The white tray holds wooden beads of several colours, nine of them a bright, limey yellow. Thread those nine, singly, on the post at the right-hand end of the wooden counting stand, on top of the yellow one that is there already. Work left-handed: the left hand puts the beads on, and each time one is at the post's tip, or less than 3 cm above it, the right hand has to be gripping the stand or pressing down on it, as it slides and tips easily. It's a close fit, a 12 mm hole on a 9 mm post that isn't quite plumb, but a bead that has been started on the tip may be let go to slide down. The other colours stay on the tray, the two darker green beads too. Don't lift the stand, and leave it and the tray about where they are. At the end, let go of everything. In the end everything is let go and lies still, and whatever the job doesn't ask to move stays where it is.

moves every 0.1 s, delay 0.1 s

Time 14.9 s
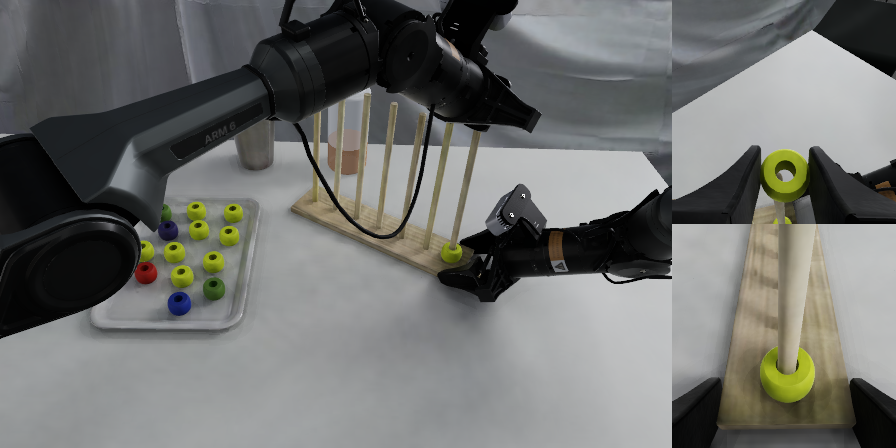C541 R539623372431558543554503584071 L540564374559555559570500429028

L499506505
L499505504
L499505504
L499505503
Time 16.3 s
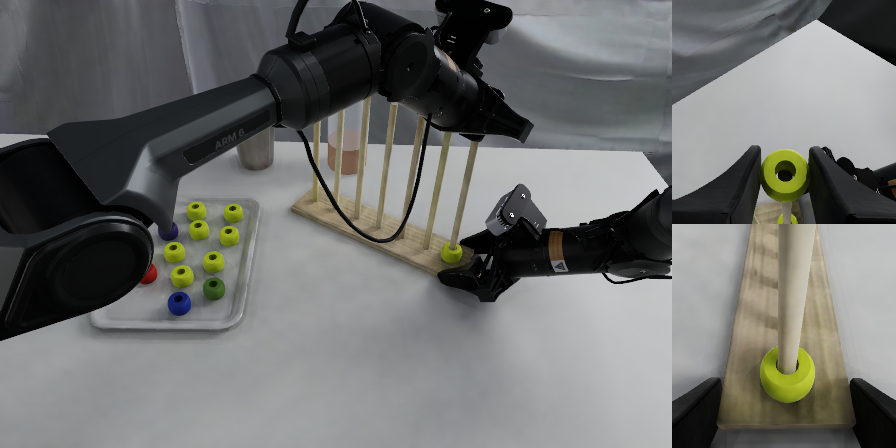C541 R539623372431558543554503584071 L540569376558557558570500429028

L500508500
L500505500
hold
L500497500
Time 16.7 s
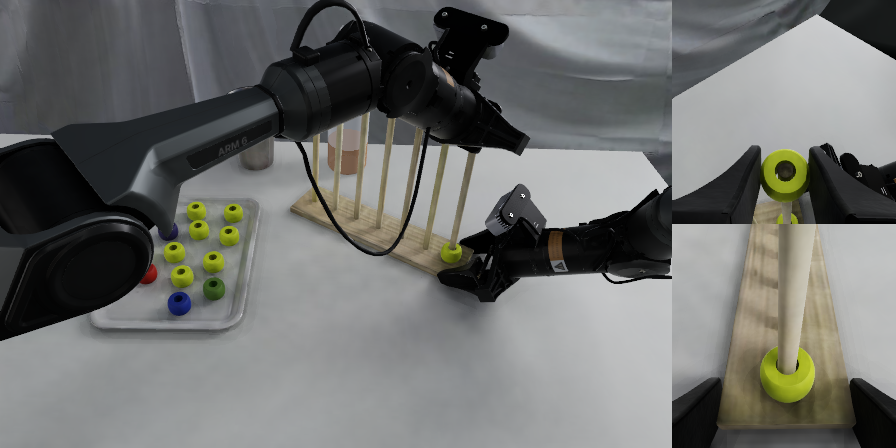C541 R539623372431558543554503584071 L540573376558558557570500429028

L500495500
L500495500
L500495500
L500495500
L500495500
L500495500
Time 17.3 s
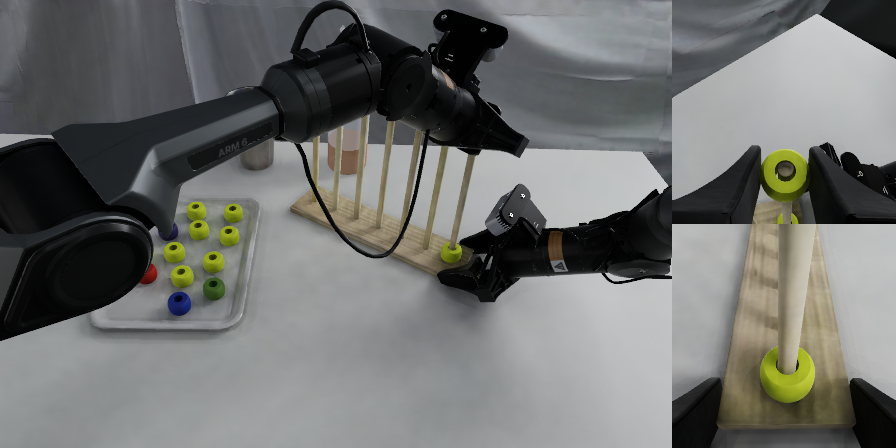C541 R539623372431558543554503584071 L540573376558557558570500429028

L500496500
L500498500
hold
hold
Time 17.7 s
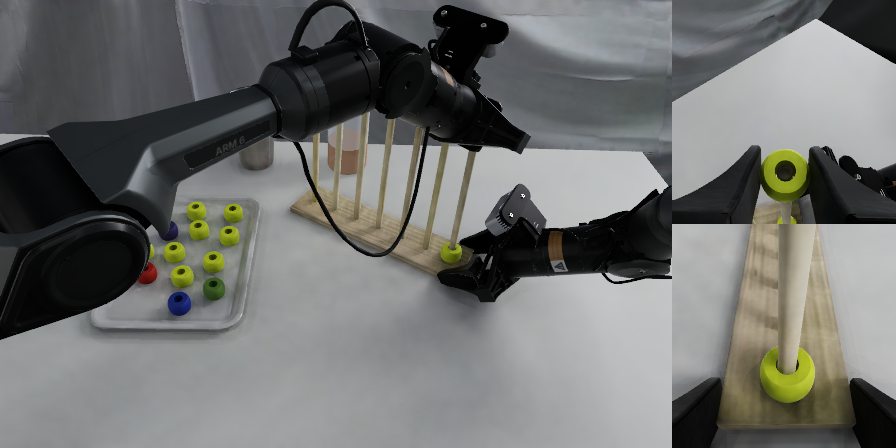C541 R539623372431558543554503584071 L540571376559556558570500429028

hold
L500500500500500500514
L500500500500500500505
hold
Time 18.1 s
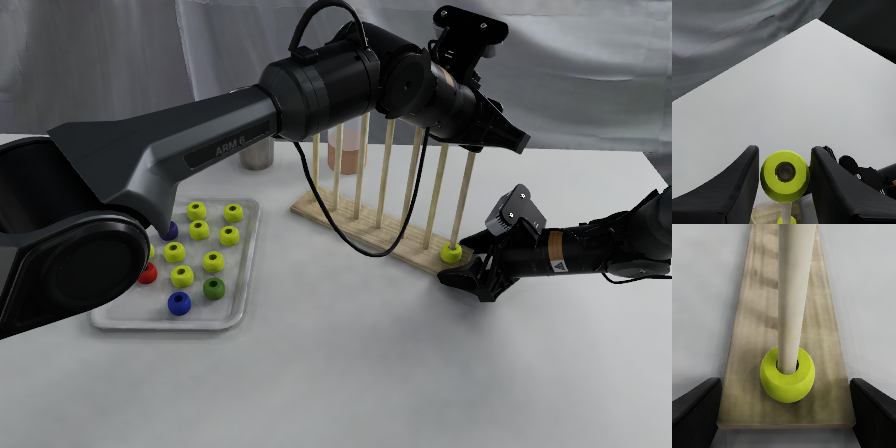C541 R539623372431558543554503584071 L540572376559556558570500429036

hold
hold
hold
hold
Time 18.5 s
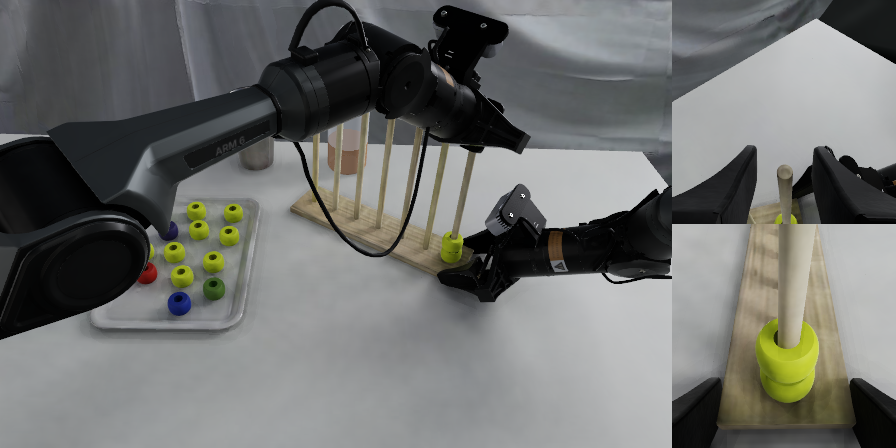C541 R539623372431558543554503584071 L540572376559556558570500429033

L496493495
L491486491
L481477481500500500505
L472471472500500500505
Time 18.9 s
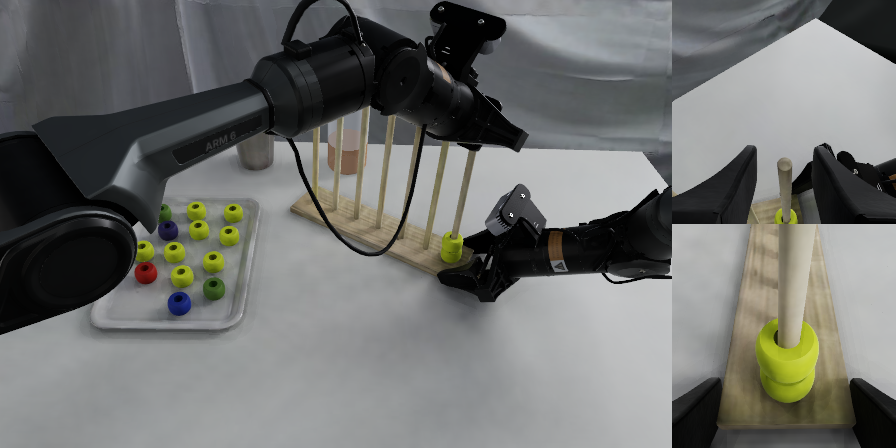C541 R539623372431558543554503584071 L537568373559557558570500429034

L467468467
L466467466
L478478478
L490490490
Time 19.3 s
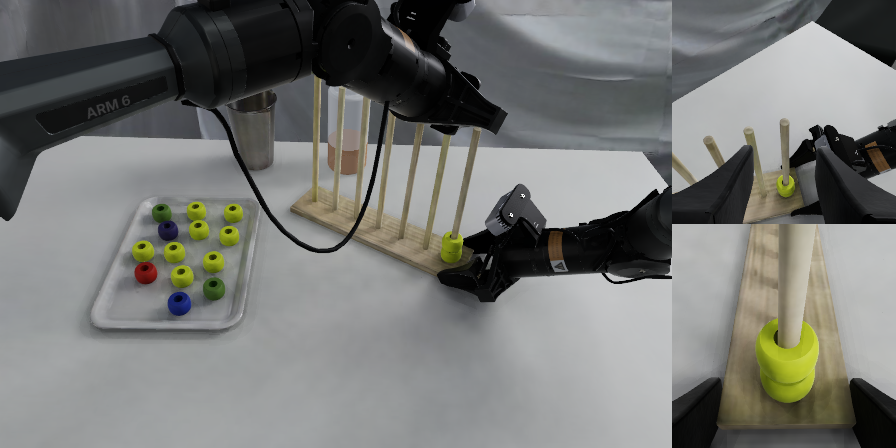C541 R539623372431558543554503584071 L526556363559555558570500429037

L497501497
L499506499
L499505500
L500503500
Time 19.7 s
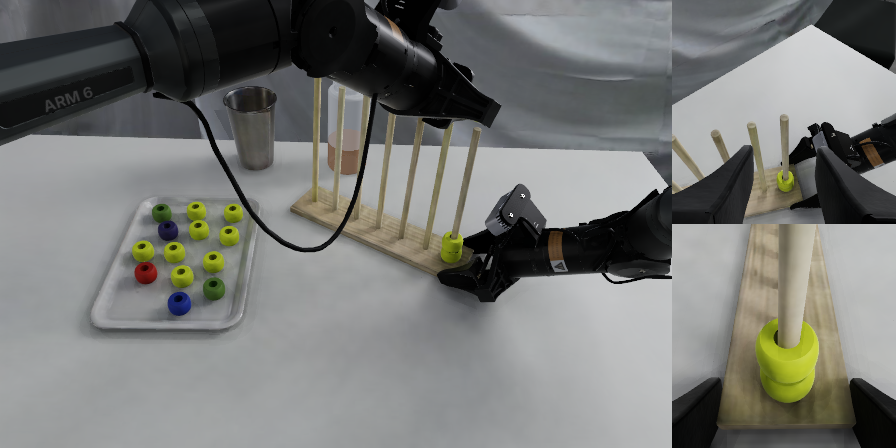C541 R539623372431558543554503584071 L526556362559556558570500429037

L500502500
hold
L500502500
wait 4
L497506504
L489517514499497501500
L475535529499493501500
L459553542499489501500
L443568549499486501500
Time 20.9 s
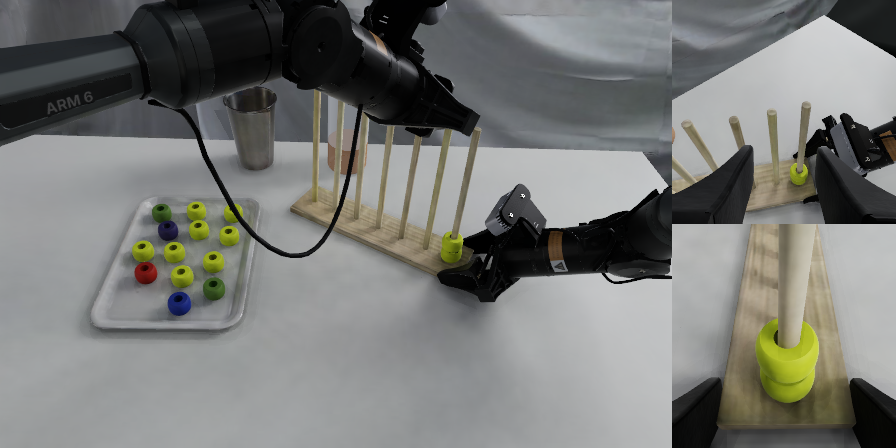C541 R539623372431558543554503584071 L518565369554558561575500434037

L429578549498483501500
L418581542499482500500
L411579531499482500500
L409573519500482500500
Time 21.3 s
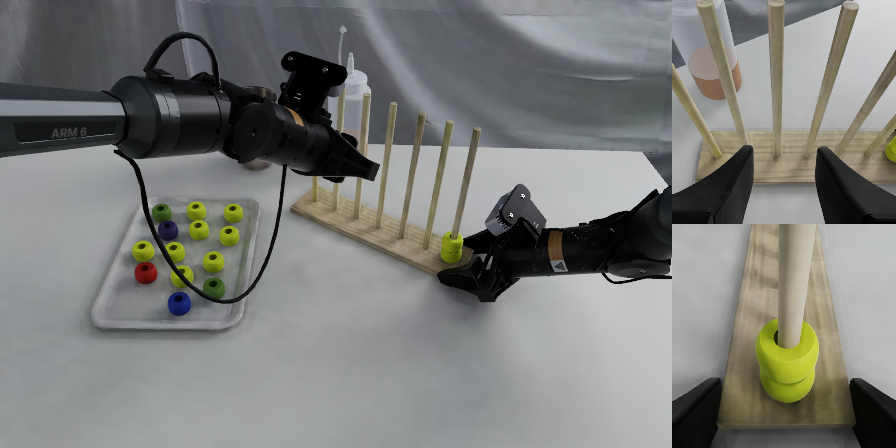C541 R539623372431558543554503584071 L491592382539562568587500450037

L415564507500484500500
L426552498500486500500
L442538494501489499500
L463523495501493499500
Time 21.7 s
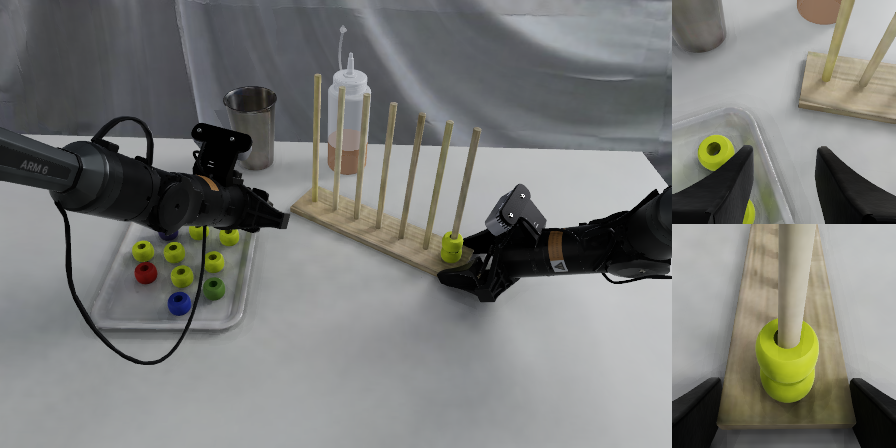C541 R539623372431558543554503584071 L465612382526564572594500466037

L482510498502496499500
L494502500
hold
hold
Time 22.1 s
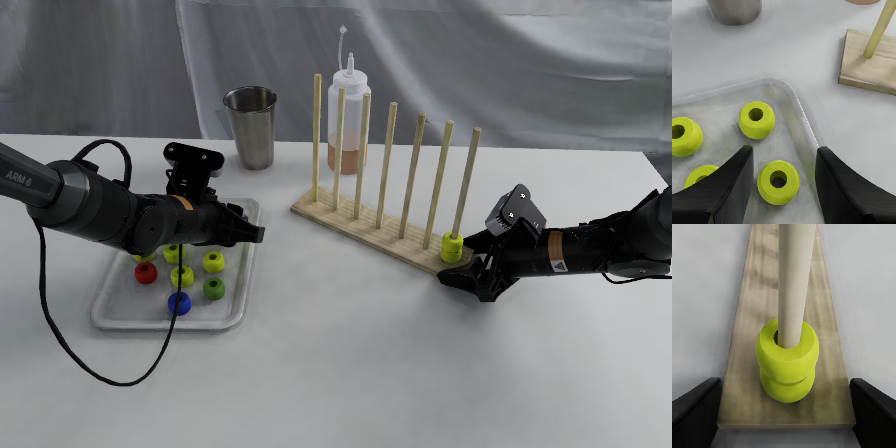C541 R539623372431558543554503584071 L460614382524563574595500468037

hold
L499505503
L499510505
L499509504
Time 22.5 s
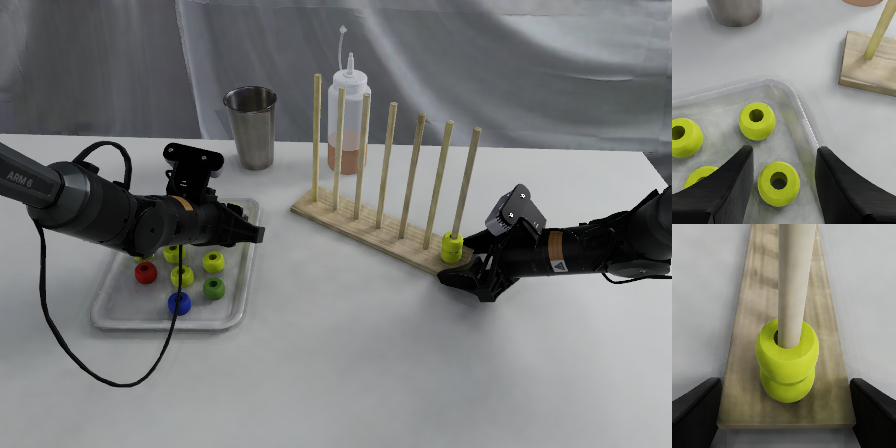C541 R539623372431558543554503584071 L460614382524563574595500468037

L498508504
L499507504
L499507504
L500508503
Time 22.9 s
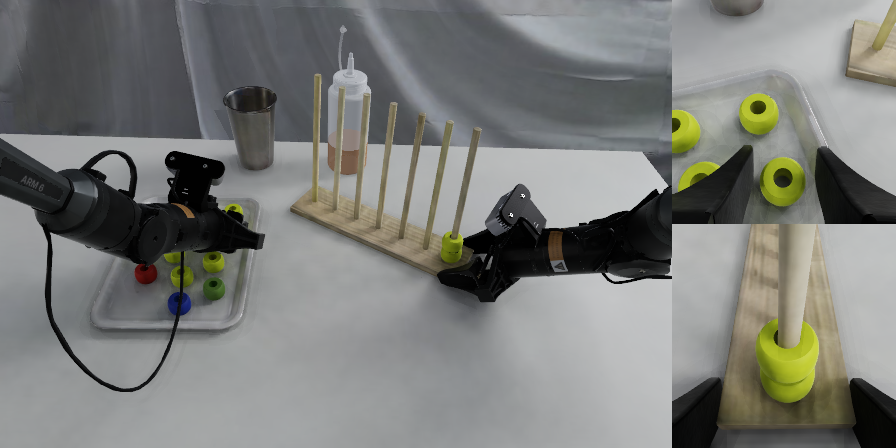C541 R539623372431558543554503584071 L460618382524563574595500469037

L500508503
L500508502
L500506502
L500503501
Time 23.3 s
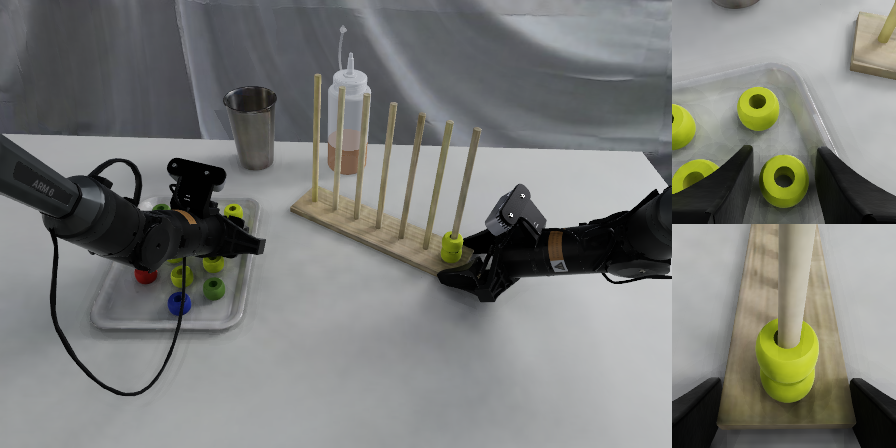C541 R539623372431558543554503584071 L460621383524563574595500469037

hold
hold
hold
L500501501500500500475
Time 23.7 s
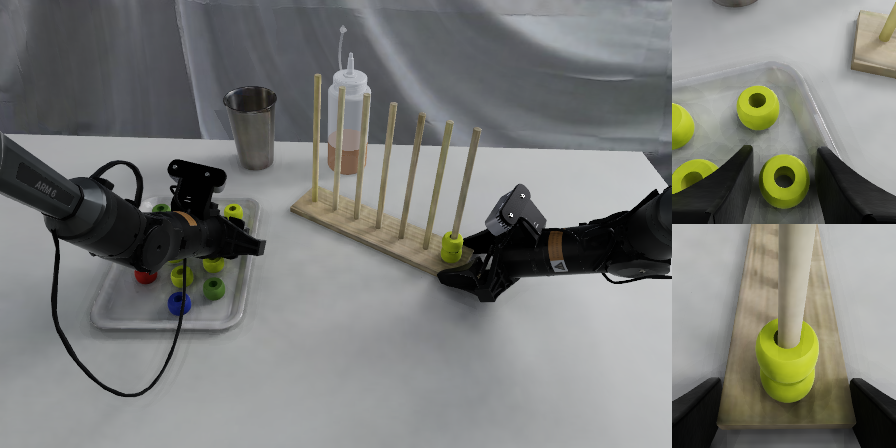C541 R539623372431558543554503584071 L460621383524563574595500469037

L499501500500500500475
L499501500500500500485
L499501500500500500485
L500501500500500500485
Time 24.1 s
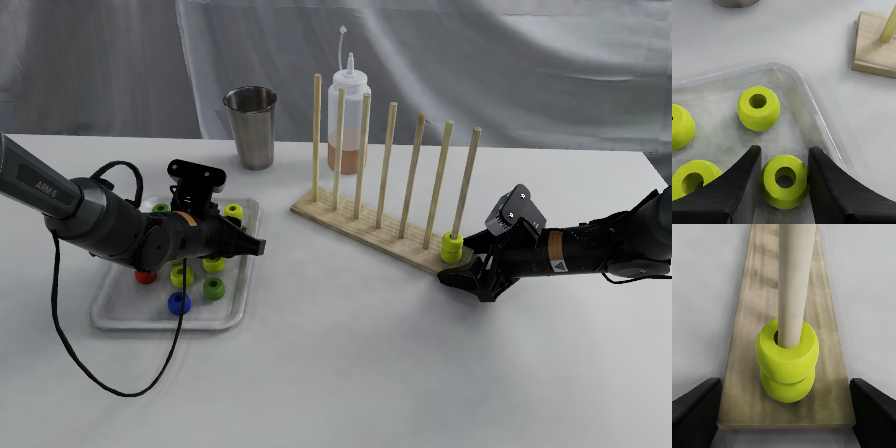C541 R539623372431558543554503584071 L460621383524562574595500469027

L500481500
L500461500
L519452495500504499490
L538450493501508499490
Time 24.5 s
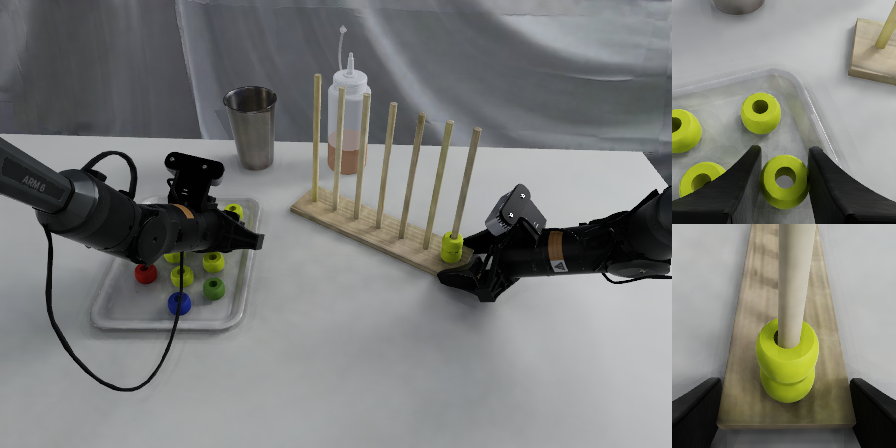C541 R539623372431558543554503584071 L460614383524563574595500469027

L552454489502511499490
L559458485502512499490
L558458484502512499490
L557458484502512499490
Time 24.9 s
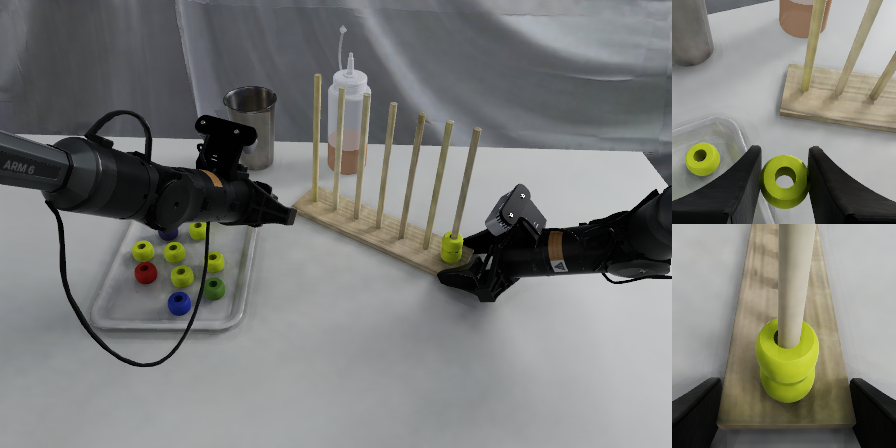C541 R539623372431558543554503584071 L478601379534561571590500457027

L557457484501512499490
L557457483501512499490
L557457482501512499490
L557456481501511499490
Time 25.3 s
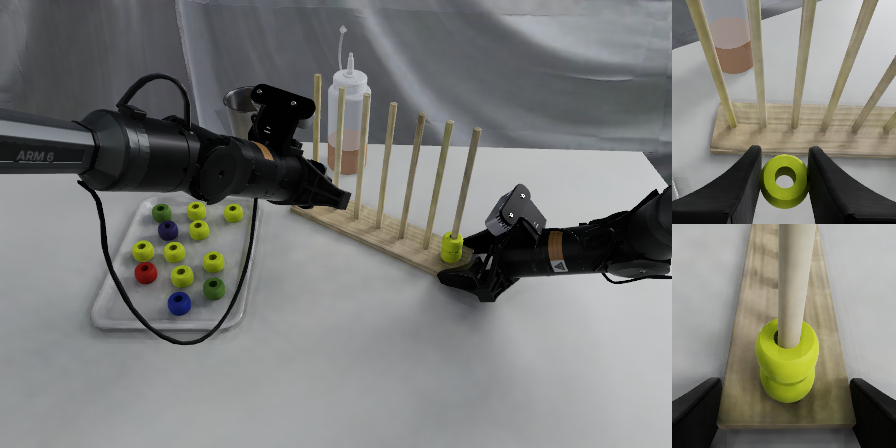C541 R539623372431558543554503584071 L494591376543560567584500446027

L556456481502511498490
L556458482501511499490
L556462483501510499490
L556465484500510500490
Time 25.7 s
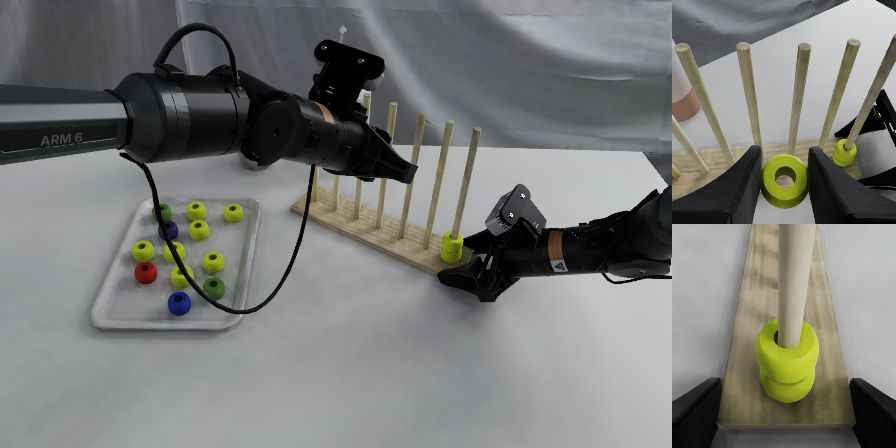C541 R539623372431558543554503584071 L515575370554557563576500435027

L556465487500509500490
L556464491500508500490
L541477501500505500490
L525491508
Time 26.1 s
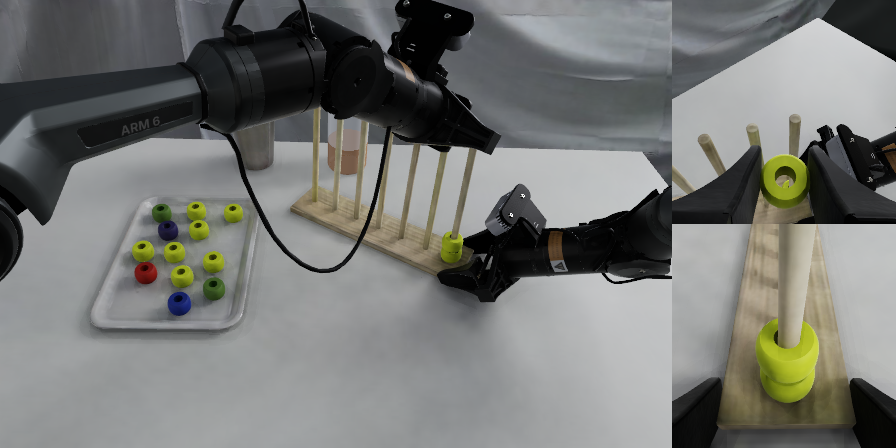C541 R539623372431558543554503584071 L534564368560555558570500428027

L514501511
L509503512
L506500510
L505497507499500500490
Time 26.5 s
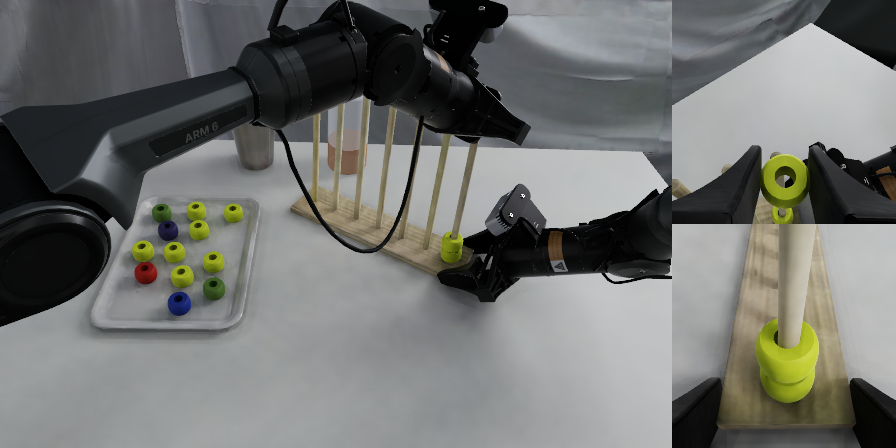C541 R539623372431558543554503584071 L538567373559556558570500428027

L505495505
L505496505
L504497505
L504497504
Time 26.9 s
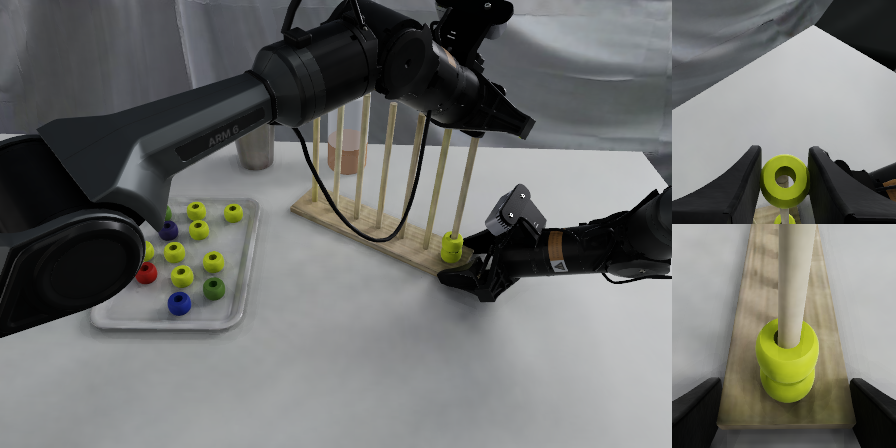C541 R539623372431558543554503584071 L540567375559556558570500428027

L502496501
L501495499
L500495498
L500495498
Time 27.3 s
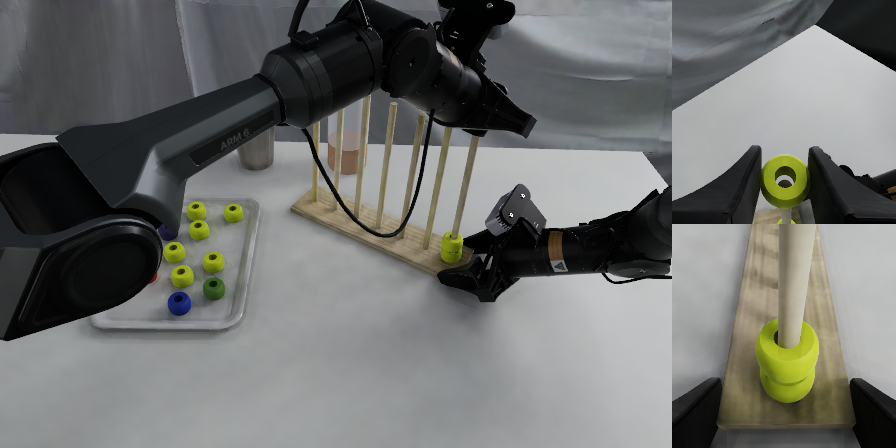C541 R539623372431558543554503584071 L540567376559556558570500429027

L500495498
L500495497
L500496498
L500496498
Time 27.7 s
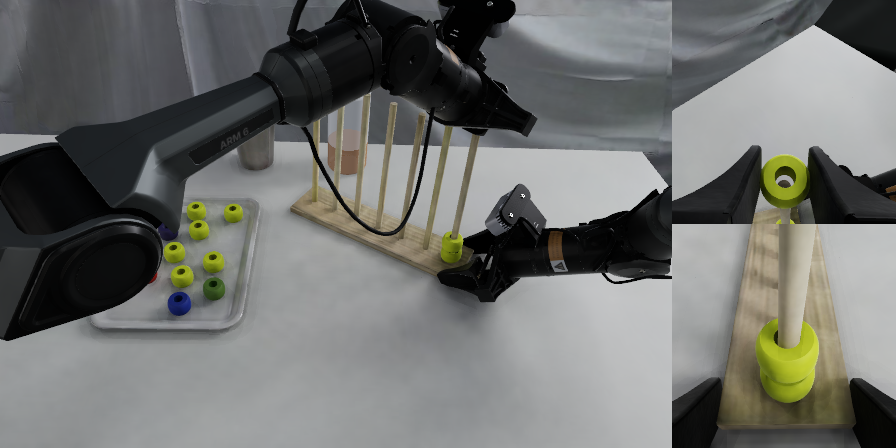C541 R539623372431558543554503584071 L541567376559557557570499428027

L500496499
L500497500
L500498499
hold
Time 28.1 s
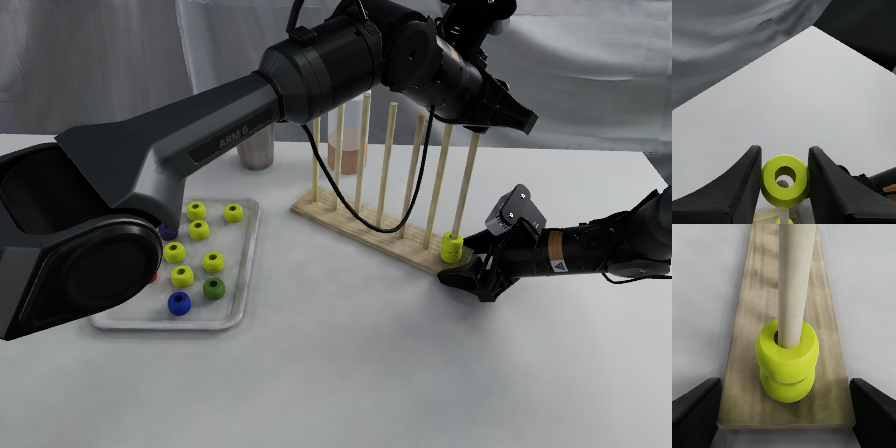C541 R539623372431558543554503584071 L541566376560557557570499428027

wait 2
L500502500
L500504501
L500507501
L500507501
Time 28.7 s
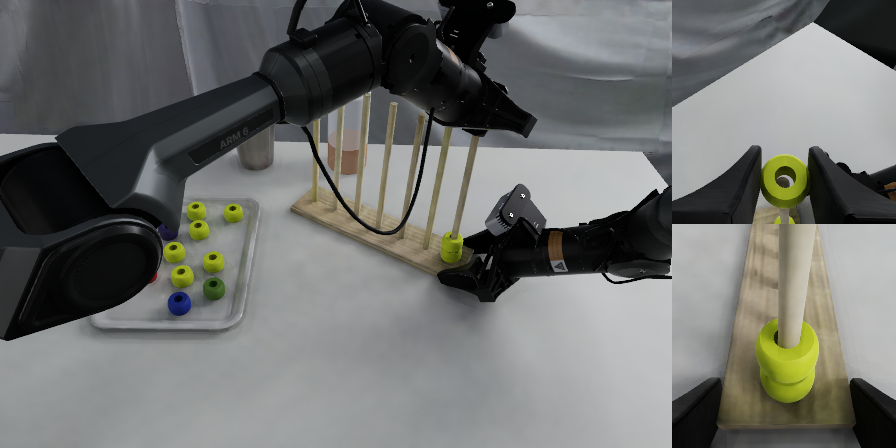C541 R539623372431558543554503584071 L540568376559557557570499428027

L500507502
L501507501
L501507501
L501505501
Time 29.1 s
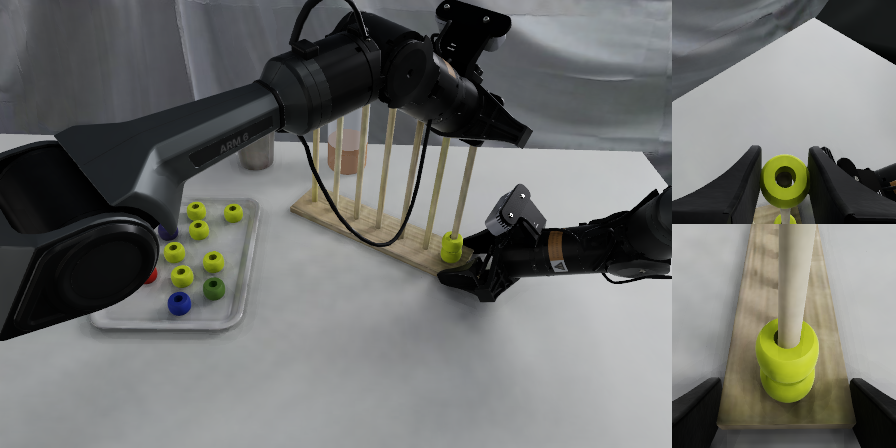C541 R539623372431558543554503584071 L540571376559557557570499428027

L500502501
hold
L500498500
L500497500
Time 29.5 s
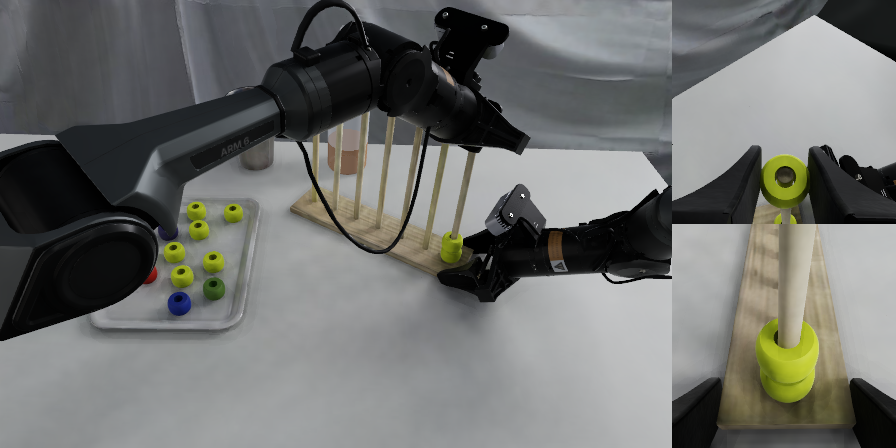C541 R539623372431558543554503584071 L540572376559557557570499428027

L500497500
L500498500
hold
hold
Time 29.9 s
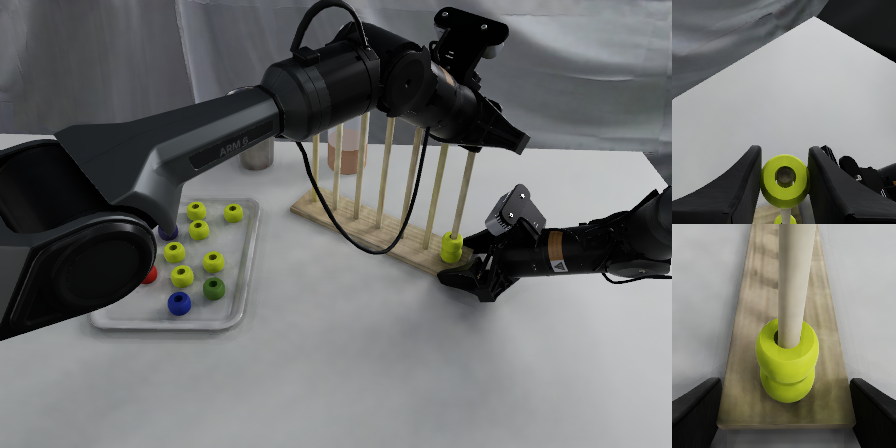C541 R539623372431558543554503584071 L540572376559557557570499428027

hold
hold
hold
hold
L501500500500499500514
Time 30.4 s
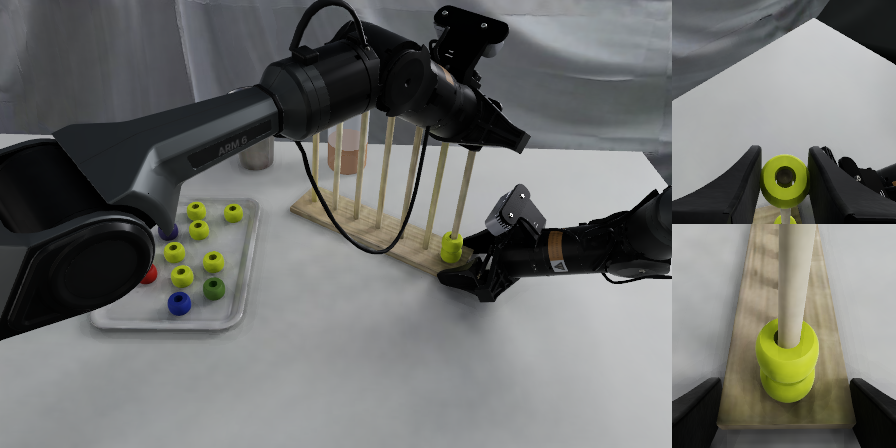C541 R539623372431558543554503584071 L540572376560557557570499428027

L500500500500499500505
hold
hold
hold
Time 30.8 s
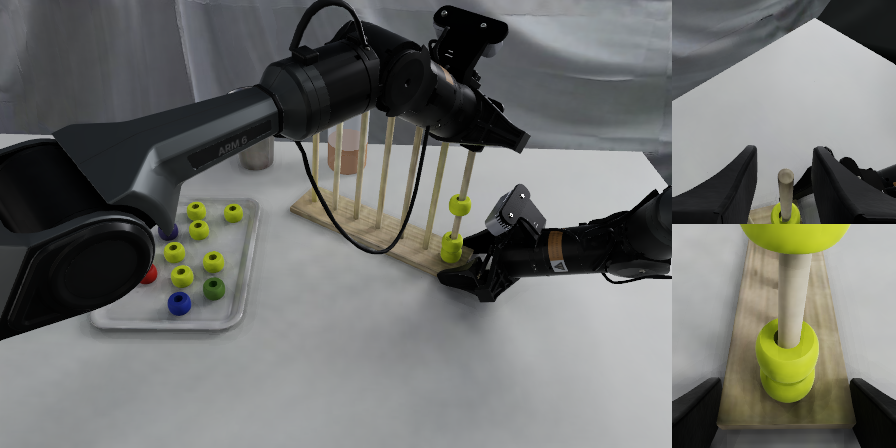C541 R539623372431558543554503584071 L540572376559557557570499429032

hold
hold
L497493495
L492486491
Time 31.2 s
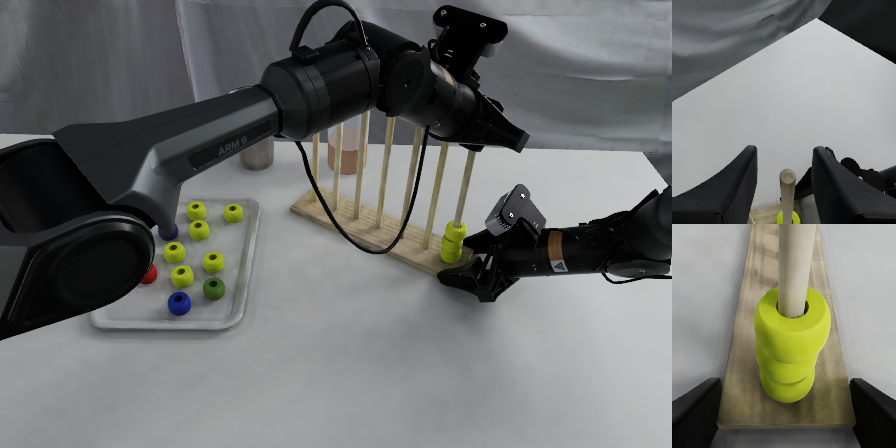C541 R539623372431558543554503584071 L540572376559557558570499429032

L480477480500500500506
L471471471500500501506
L465467465
L464465464
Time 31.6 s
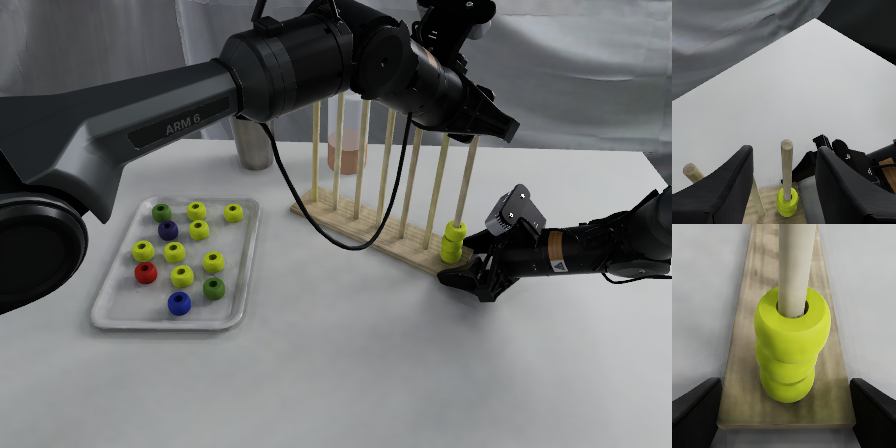C541 R539623372431558543554503584071 L531562368558557558570500429037

L463466464
L463469464
L475482476
L487495488
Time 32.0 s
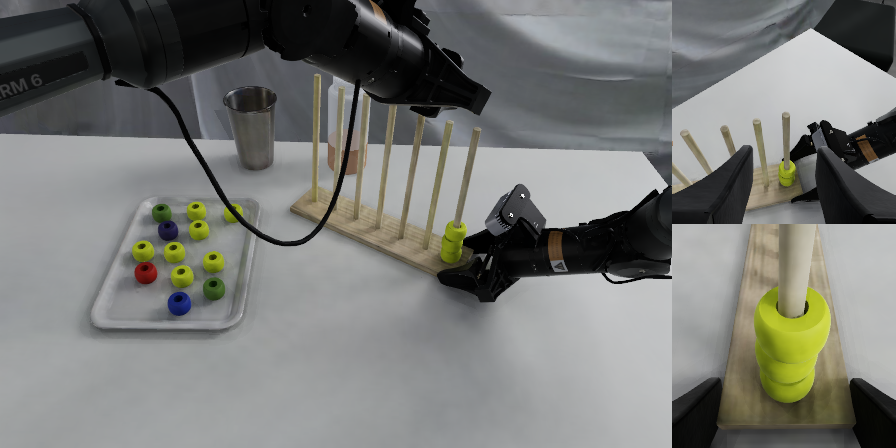C541 R539623372431558543554503584071 L521550359560554559570500429037

L495505496
L498510499497500502500
L498509499498500502500
L499508499
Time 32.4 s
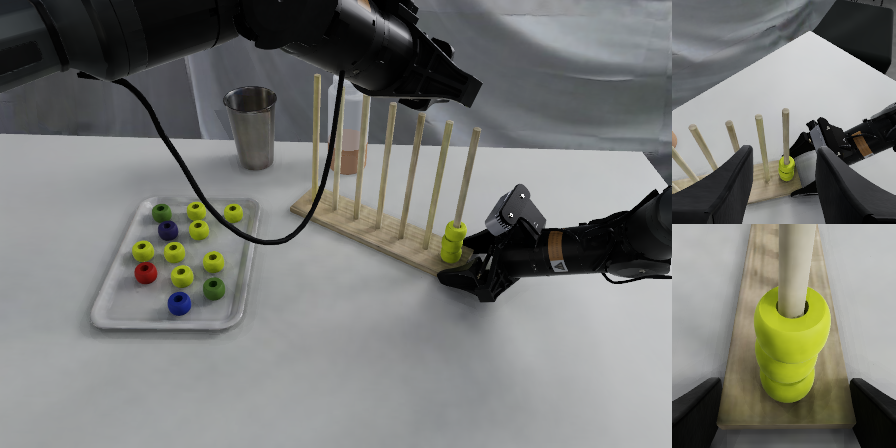C541 R539623372431558543554503584071 L519549357560554559570500429037

L499506499
L499503500
hold
hold
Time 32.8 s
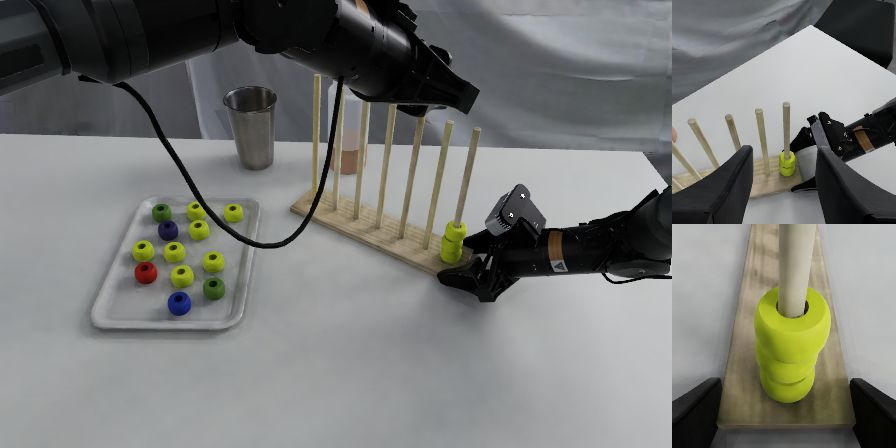C541 R539623372431558543554503584071 L519550356559556558570500429037

hold
L497504506500498500500
L486515524501493501500
L470531548503487502500
L451548572505481503500
L434564585506478504500
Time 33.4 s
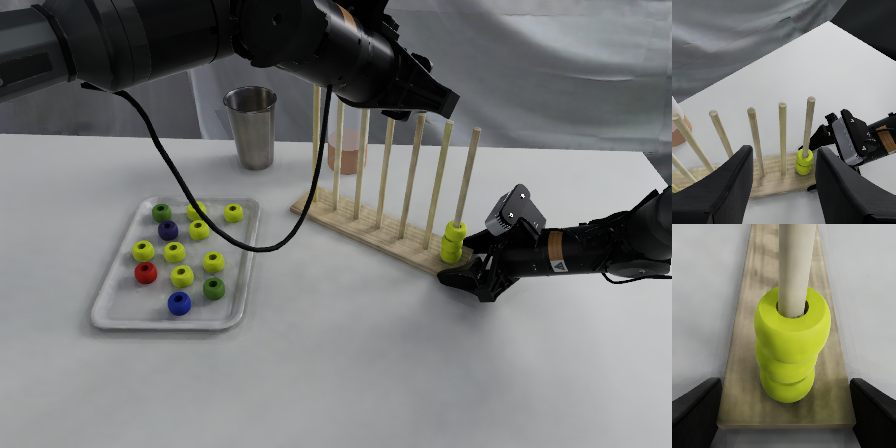C541 R539623372431558543554503584071 L513555364553556563576502435037

L422574584505478505500
L416580573504482504500
L416582557501487502500
L422582537498493499500
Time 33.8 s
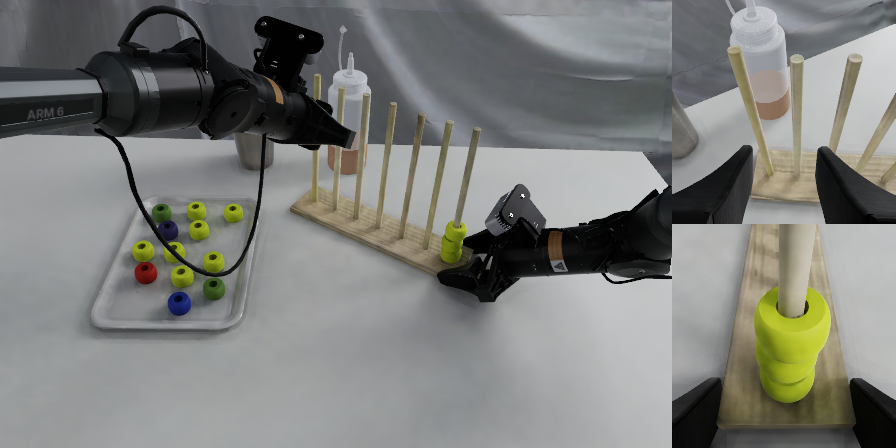C541 R539623372431558543554503584071 L483585392530557576590510457037

L433578519495496496500
L447569505493499494500
L462554496493501493500
L479535494495502494500
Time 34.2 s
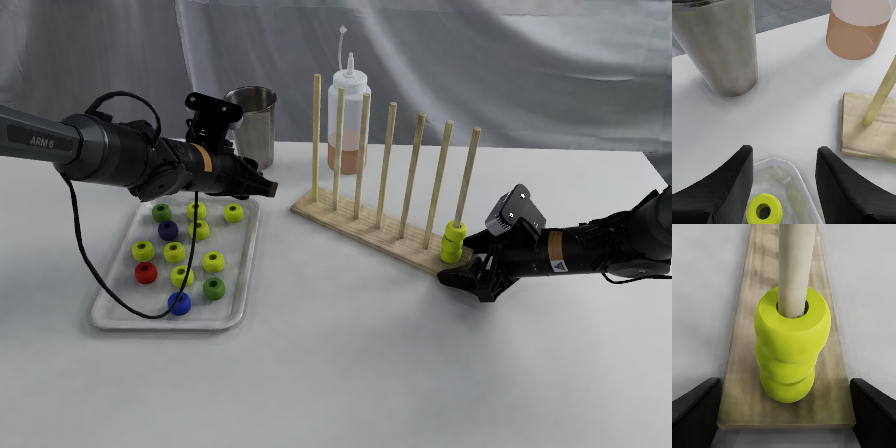C541 R539623372431558543554503584071 L461609395528562573592504461037

L492517496498502496500
L499505499
L502501500
L502501500
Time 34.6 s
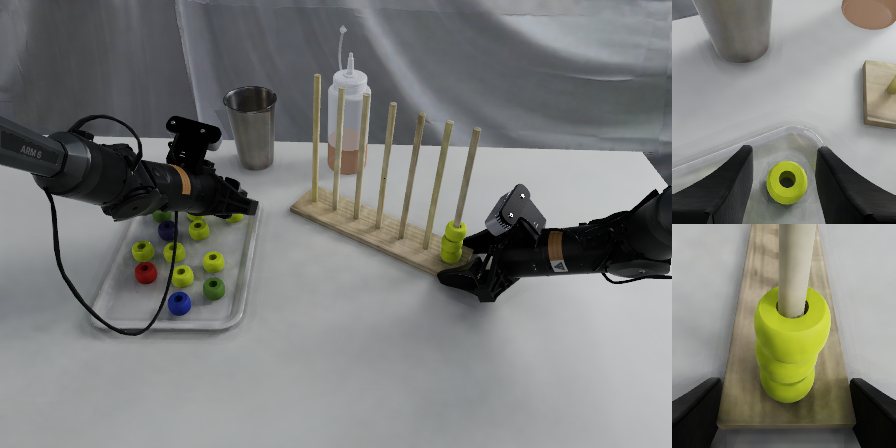C541 R539623372431558543554503584071 L459613394530563572592501461037

L502502500
L502502500
L502502500
L501502500
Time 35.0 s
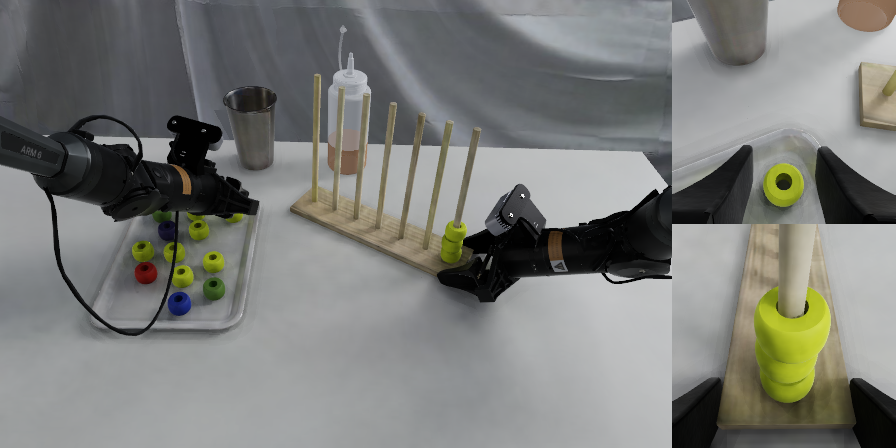C541 R539623372431558543554503584071 L459613394532562572592500460037

hold
hold
hold
hold
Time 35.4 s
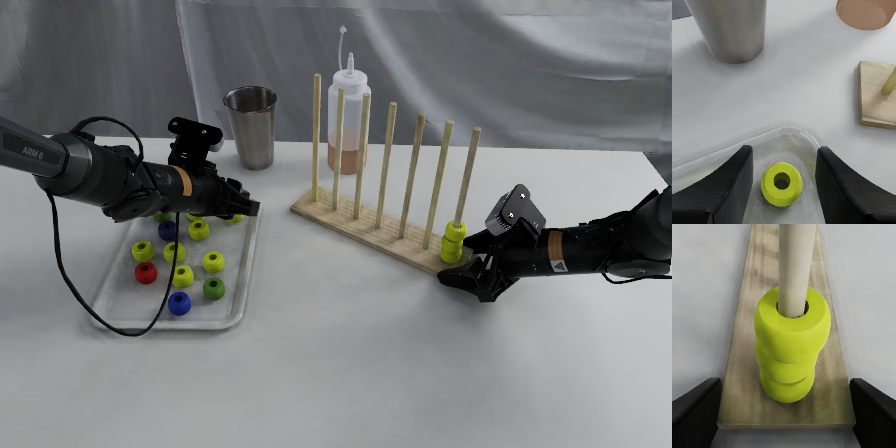C541 R539623372431558543554503584071 L459613394532562572591500460037

L500505502
L500510503
L500508503
L500507503
L500505503
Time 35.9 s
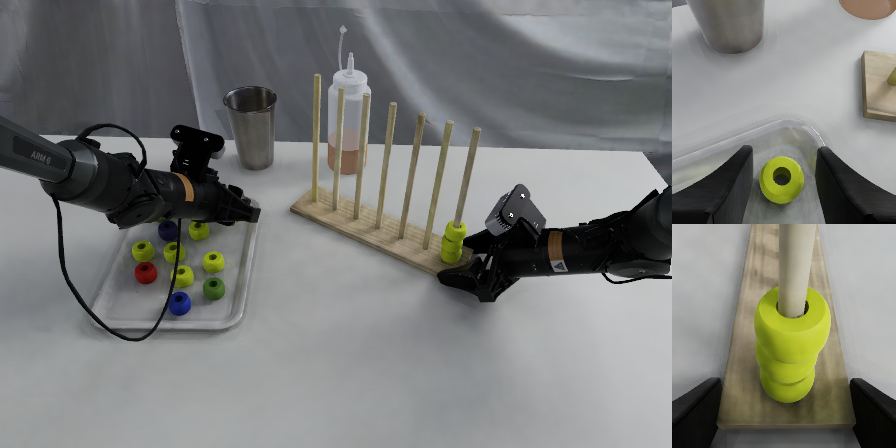C541 R539623372431558543554503584071 L459617394532563571591499460037

L500506503
L500506502
L500506502
L500507501
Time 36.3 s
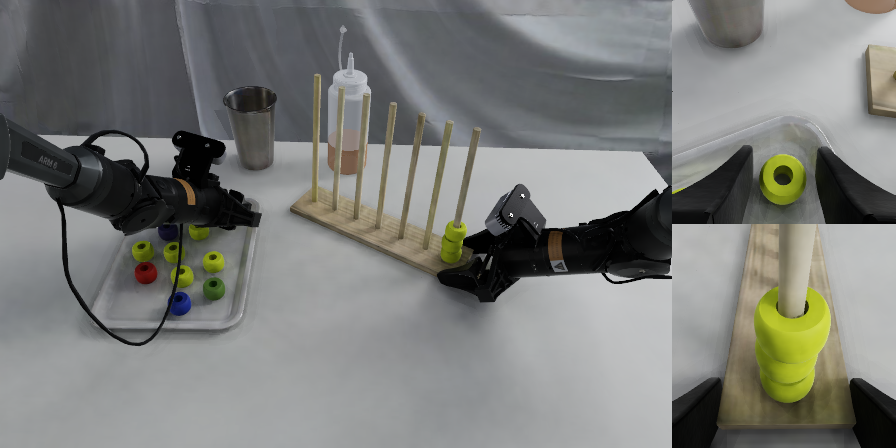C541 R539623372431558543554503584071 L460619395532563571591499460037

L500506501
L500503501
hold
hold
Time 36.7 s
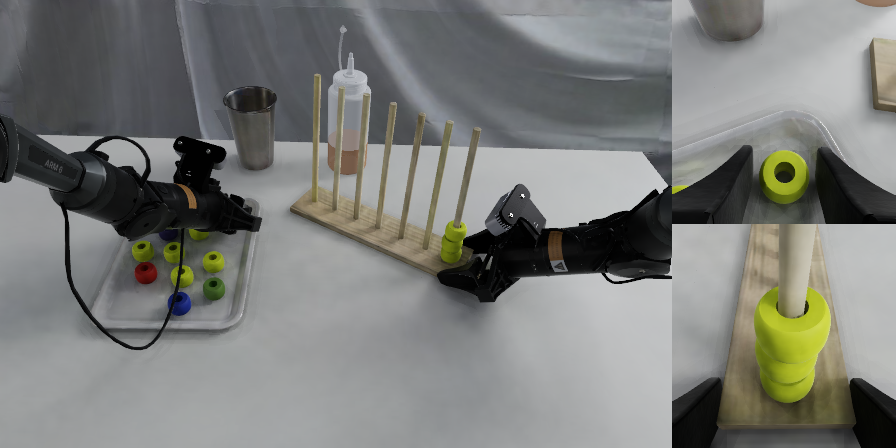C541 R539623372431558543554503584071 L459621395532563571591499460037

hold
L500499500500500500474
L500499500500500500474
L500499500500500500485
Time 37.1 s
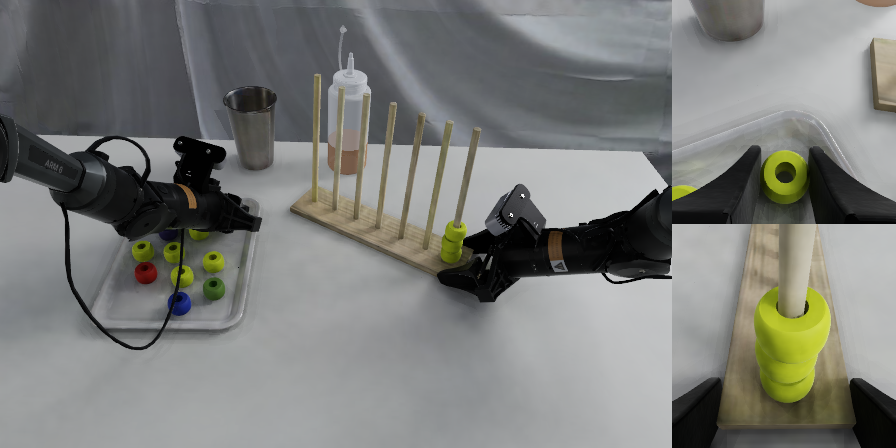C541 R539623372431558543554503584071 L459621395532563571591499460027

L500499500500500500485
L500499500500500500485
L500479500
L500459500
L513458496503499499490
L524463493506498499490
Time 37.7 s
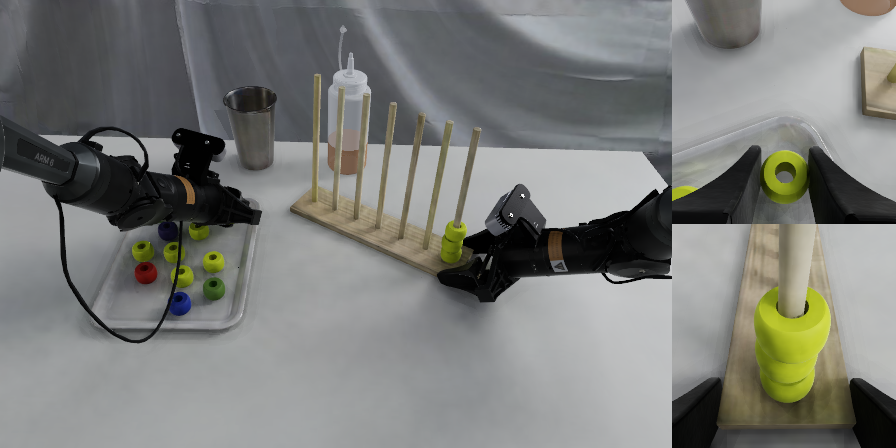C541 R539623372431558543554503584071 L460613394533562571591499459027

L533473489508497499490
L525486489505497498490
L530481485503500499490
L538471482502502499490
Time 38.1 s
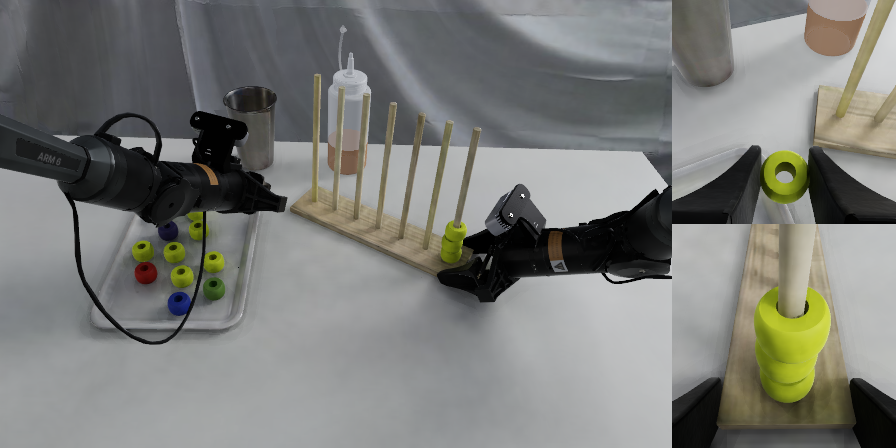C541 R539623372431558543554503584071 L470607391532557575592500461027

L548462479501506500490
L556458476500510500490
L556457475498511500490
L554458475498512501490
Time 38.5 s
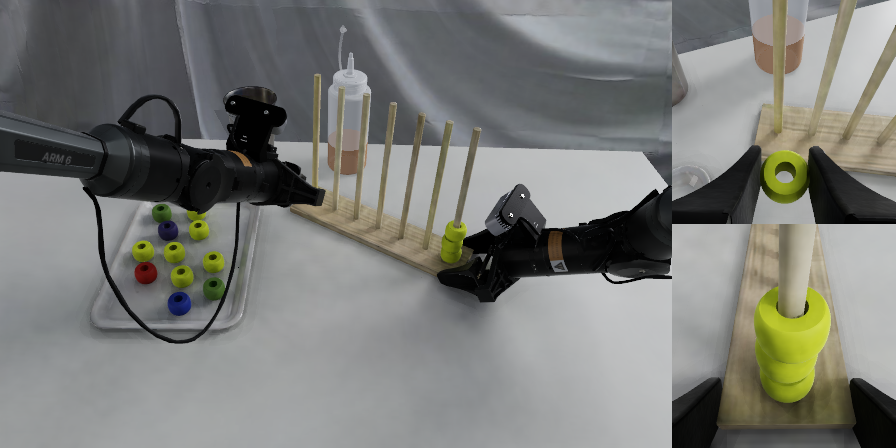C541 R539623372431558543554503584071 L485597385538557573589500454027

L554459474498512501490
L554459473498511501490
L554459473500511501490
L553458474501511500490
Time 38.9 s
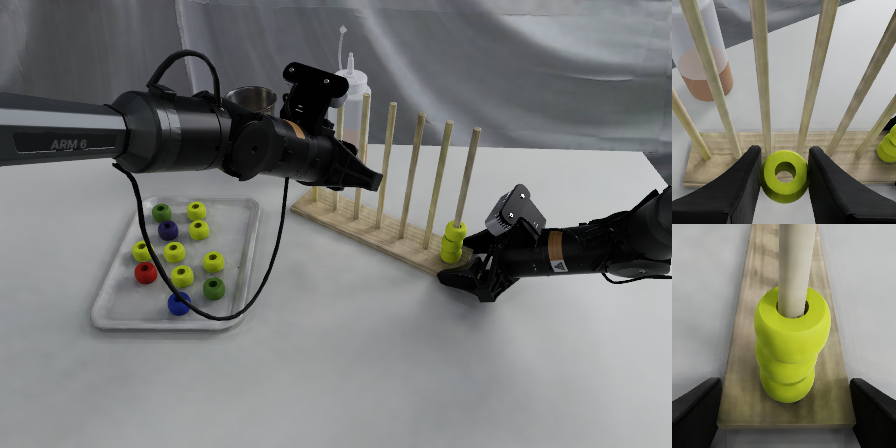C541 R539623372431558543554503584071 L506584376548559565581499441027

L553458475501511499490
L554459476501511499490
L555463481500510499490
L556466485500509500490
